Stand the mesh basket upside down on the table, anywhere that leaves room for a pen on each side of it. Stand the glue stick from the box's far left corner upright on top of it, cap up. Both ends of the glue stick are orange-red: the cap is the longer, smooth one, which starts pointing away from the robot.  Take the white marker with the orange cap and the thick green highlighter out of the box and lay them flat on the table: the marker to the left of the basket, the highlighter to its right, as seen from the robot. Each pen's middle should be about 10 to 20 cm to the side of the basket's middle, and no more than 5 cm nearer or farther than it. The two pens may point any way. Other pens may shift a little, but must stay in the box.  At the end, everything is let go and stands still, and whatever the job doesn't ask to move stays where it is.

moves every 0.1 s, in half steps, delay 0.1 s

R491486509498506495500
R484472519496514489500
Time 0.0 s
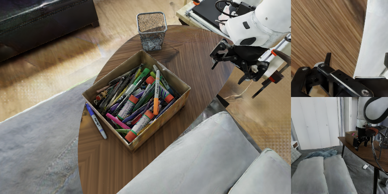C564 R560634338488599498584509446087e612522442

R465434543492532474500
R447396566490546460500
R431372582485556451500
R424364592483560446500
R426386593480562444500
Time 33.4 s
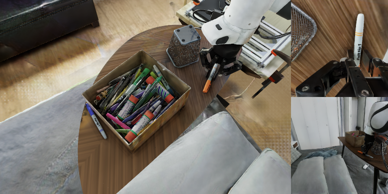C564 R554646346494599488589500455023e613523441

R485418495
R463382489501500498500
R446358484
R419366475504498497500
R398386468506498496500
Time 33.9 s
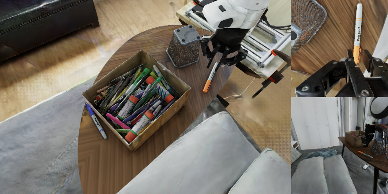C564 R549628344493599489588501453023e616523445

R374426457510498493500
R356460444511496492500
R337494428512496488500
R321518419511496485500
R313528413511496485500
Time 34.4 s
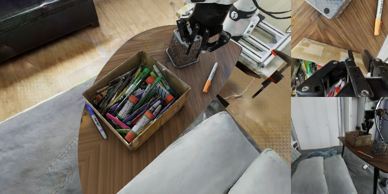C564 R527611341493600494588503452023e605523438

R308532411511496485500
R315530409511496485500
R321526410510496487500
R356524420507496490500
R387524430506496492500
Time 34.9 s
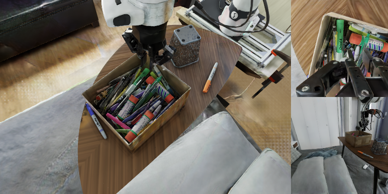C564 R496612332499600502587502451023e579533420

R430522443503496495500
R461518455500494496500
R482516463499494497500
R495516469499492497500
R500516471499492497500
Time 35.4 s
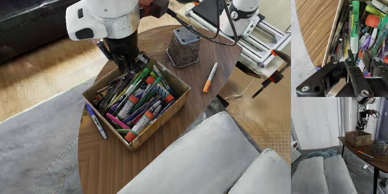C564 R484613327501600504587501450023e567543412

R501520474501492498500
R499520478
R498518486
R494510493
R495502502
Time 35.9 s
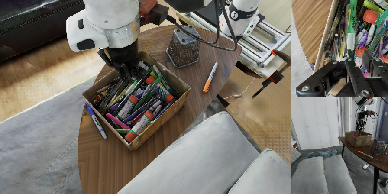C564 R485616323502600504588500453023e565546409

R496494505
R500492504
R503494504
R505498503
R505500503
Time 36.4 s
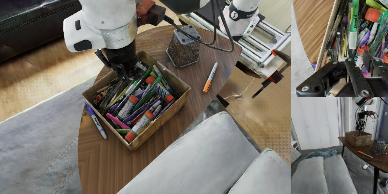C564 R484615323502600504588500453023e565547409

R505500503
R505500504
R505500504
R505500504
R505512504500504500500
R506524505
R506552507499510502500
R506576505497514501500
R505582504496516503500
R506580505497514501500
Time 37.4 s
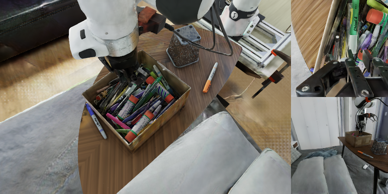C564 R484622324502600505588500452023e565547409

R505566504497510501500
R504556502496508503500
R500542500495508502500
R501532498495508502500
R499518497496506503500
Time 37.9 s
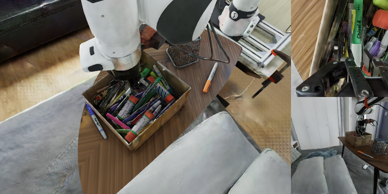C564 R485634325503600505586500449023e565547409

R499512497496506503500
R501512498497506501500
R501512498497506501500
R500512500497506501500
R500512500497506501500
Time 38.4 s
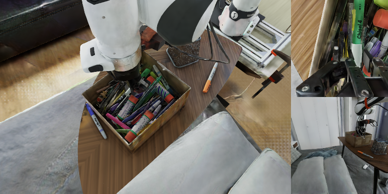C564 R485634325502600505586500449023e565547409

R500512500497506501500
R500512500
R500512500
R500512500
R500512500
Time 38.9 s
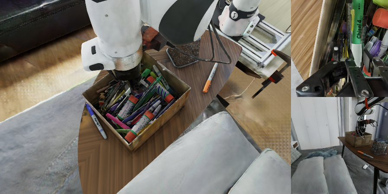C564 R485634325501600504585501447023e565546409

R500512500
R500512500
R500512500499500497477
R500512500499500497477
R500512500499500497480
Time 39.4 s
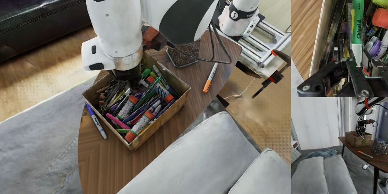C564 R485634325501600504585501447017e565545410

R500512500499500497482
R500512500499500497482
R500512500499500497482
R500512500
R500512500
R500512500
R500512500
R500512500
R500512500
R499506497
R499500497
R496484494
R493470490
R492444488496500500490
R492420485492500503490
R492388485483500508490
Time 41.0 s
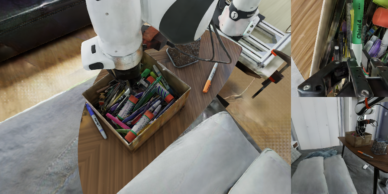C564 R485633324500600503585501447017e566545410

R495366487474500512490
R501374489474498512490
R507396494478498510490
R513432500485496504490
R514462498491494500490
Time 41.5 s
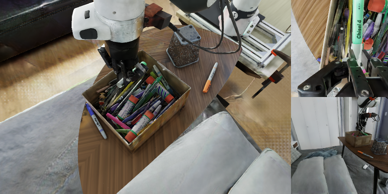C564 R482615323492599491583502444017e571539415

R512480497494492499490
R510486493495492497490
R508484493495492497490
R508478493495492497490
R505478494496494498490
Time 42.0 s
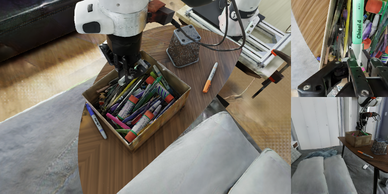C564 R483615323492599490584501445017e572538416

R504480495
R504488497
R501496498
hold
hold
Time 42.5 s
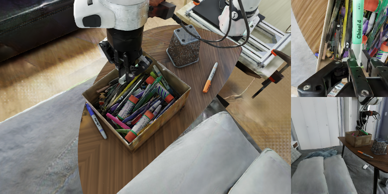C564 R484612322492599488585501447017e573537417

hold
hold
R497502496
R495500496
R495502496
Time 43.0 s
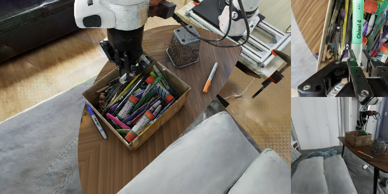C564 R484612323493599489585500447017e573537417

R495502496
R497504496
R497504496
hold
hold
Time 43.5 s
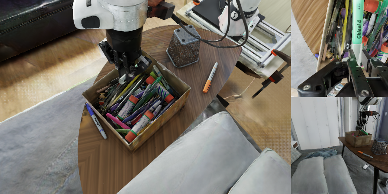C564 R484612322493599489585500447017e572537417

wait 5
R502490501
R502482501
R505466513500502500490
R506454525503506499490
R518470575508516493490
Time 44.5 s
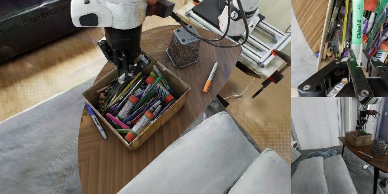C564 R483610322493599489585500447017e572537417

R529488624512526488490
R537508663516534485490
R544522686517538483490
R554528693517540483490
R560532693517540483490
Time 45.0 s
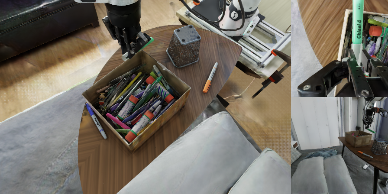C564 R486609342500600498577498436017e576533422

R562540683516538485490
R561548672515538487490
R558566650512534488490
R555580634511532490490
R548604606509526491490
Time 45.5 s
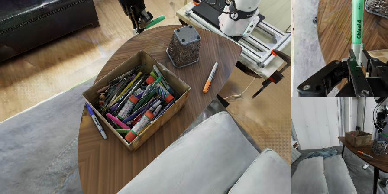C564 R492617372512599508563499422017e583528431

R536624583507524494490
R529624560504520497490
R523618546502516501490
R514592531501512503490
R509570519500510504490
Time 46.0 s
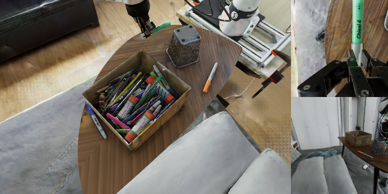C564 R497637385518598511555499417017e583528432

R505546513500508504490
R501530512500508504490
R502520510500506504490
R500514509500506504490
R502512510500506504490
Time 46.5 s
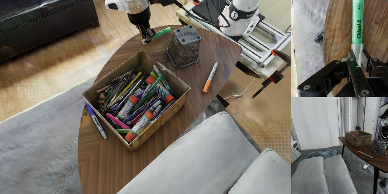C564 R498644385519598511554499416017e581528431

R502510510500506504490
R502510510500506504490
R502510510500506504490
R502508510498504504490
R502504510
R502500510
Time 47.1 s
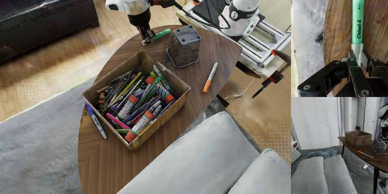C564 R497645386518598511553500415017e581528432

R503500508
R504500506
R505498504
R504498502
hold
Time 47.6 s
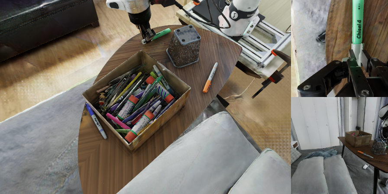C564 R498645387517598510552500415017e582528432

hold
hold
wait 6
R501498498500500500514
R501498498500500500511
R501498498500500500511
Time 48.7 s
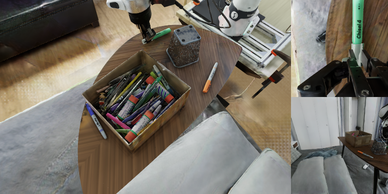C564 R498645387517598510552500415021e582528432

hold
hold
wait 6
R501492498
R501482498
R499452493
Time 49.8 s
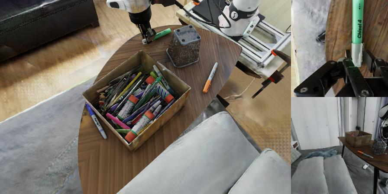C564 R498645387517598510552500415028e583528433

R498424486498500499500
R494386462494498499500
R489360442489496499500
R486364416486494498500
R482380401484492497500
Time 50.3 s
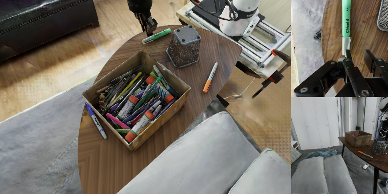C564 R498629381517598507552497415028e586526434

R479416380480490495500
R472448366476488495500
R465482347474486494500
R458504335473486492500
R452518323472486494500
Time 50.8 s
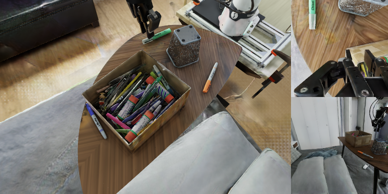C564 R498612359517598492557484419028e585528431

R447524316469486495500
R445526311469486495500
R443524310467486496500
R442522316469488496500
R444522322469488496500
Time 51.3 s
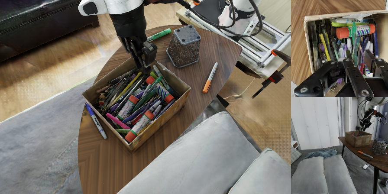C564 R496613327522594475562467429028e572536421

R448520357475490497500
R451520387480492500500
R456518429487496500500
R462514458491498500500
R469510477
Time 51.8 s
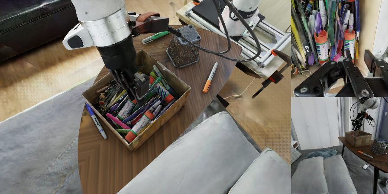C564 R492614306525590465565457437028e563546412

R474510486
R478512490
R480514491
R484514492
R486512496
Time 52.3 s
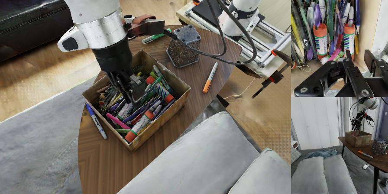C564 R490615304525590463565456438028e561548411

R492506498
hold
R501496503
R503494504
R505496504
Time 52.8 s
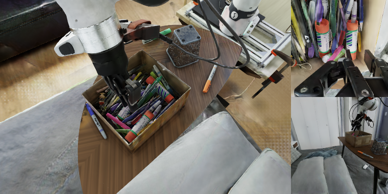C564 R488616303525589463565456438028e559550410

R505498504
R505500504
R505500504
R503500504
R503500504
R503500504
R506510501502498501500
R510520498
R518546489505492498500
R525570481505488498500
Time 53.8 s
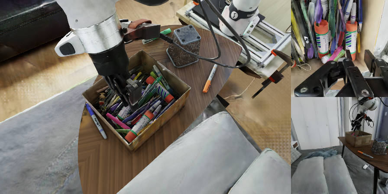C564 R489616303526589463565456438028e559551410

R525582474505488498500
R520584472504490500500
R512576475504494502500
R505564476502496505500
R500550482501498507500
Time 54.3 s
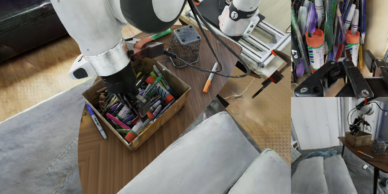C564 R495629299532589467567454441028e558554407

R498538486501500507500
R493528490501500507500
R493520492501500507500
R494518493501500507500
R494518493501500507500
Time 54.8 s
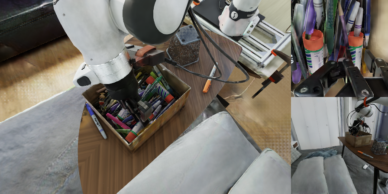C564 R495631298532589467567454442028e557555406

R494518493501500507500
R496516494501500507500
R497510496
R496506498
R498508499
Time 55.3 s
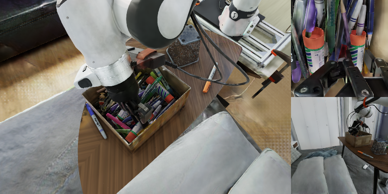C564 R494633298530590467568456442028e557555405

R500506500
R503506499
R504504500
R504504500
R504502500
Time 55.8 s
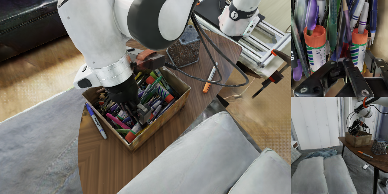C564 R494633297528590467569457441028e558555405

R504502500
R504502500
R504502500
R504502500
R504502500501500498471
R504502500501500498471
R504504502501500498474
R504504502501500498476
R504504502501500498476
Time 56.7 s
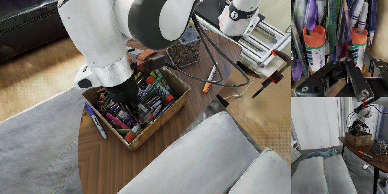C564 R494633297528590467569457442024e558555405

R504504502501500498476
R504504502
R504504502
R504504502
R504504502
R504504502
R504504502
R502498505
R502494510
R500480518
R499466526
R498438541497500501490
R498412556496500503490
R498384570491500505490
R500364575489500506490
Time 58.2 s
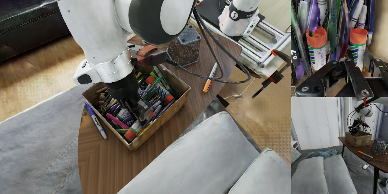C564 R493630299527590467569458442024e559553407

R505376569489498506490
R513396557490498502490
R516430541492498498490
R516454527493498497490
R512470517494498495490
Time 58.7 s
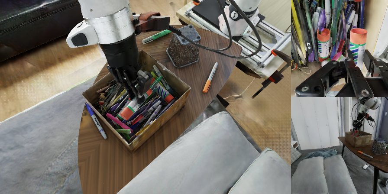C564 R493615308522590464571459443024e565543414

R508474512494500495490
R502470510493500497490
R500466509493500497490
R500468509495500497490
R503476508
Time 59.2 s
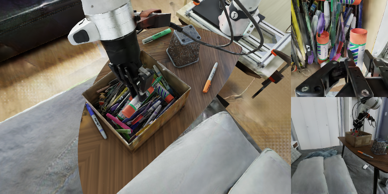C564 R493614309524589462571457444024e566542415

R506488505
R506498501
R504504497
R501506498
R498504499
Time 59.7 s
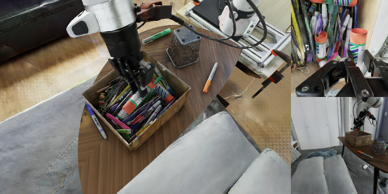C564 R494611310525589461571456444024e566541417

R496502498
R496502498
R496502498
R496502498
R495502497
R495502497
R499500506494498504490
R505498513489496506490
R519494535472492513490
R533486557458490520490
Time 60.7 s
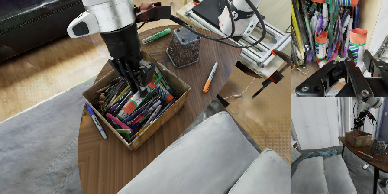C564 R494611310525588459572455447024e568539418

R551480585446488526490
R566478610439488531490
R574478625437488535490
R578484631436490538490
R578486631438490539490
